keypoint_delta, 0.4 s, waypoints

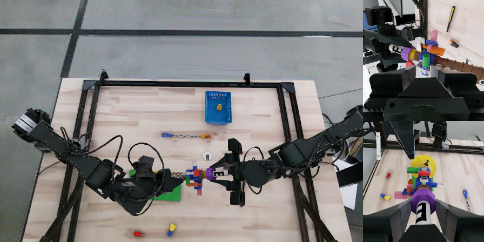R 97 785 180, -82 57 5, 1 -7 100, 36. L -12 773 152, 86 46 21, -47 88 2, 22. Camera 1045, 0 91 42, 100 0 0

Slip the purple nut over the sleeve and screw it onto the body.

R498502500499497504502502495 L500500500498504500502496500
